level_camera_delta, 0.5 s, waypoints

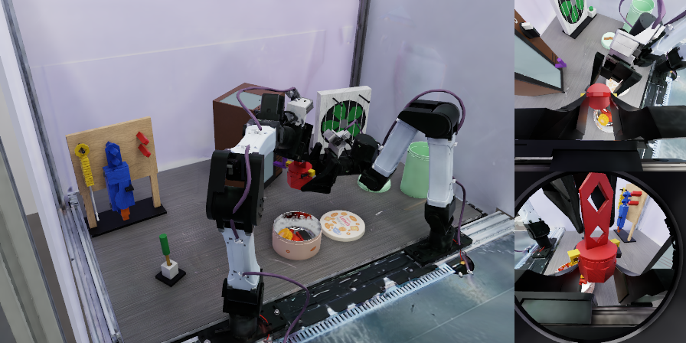R 125 691 1081, -93 -11 -34, -33 -4 94, 66. L 117 600 1076, 57 45 69, 77 -2 -63, 38. Camera 853, 0 52 85, 100 0 0

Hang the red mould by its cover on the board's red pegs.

R501500502500501500459 L504495488505559498462
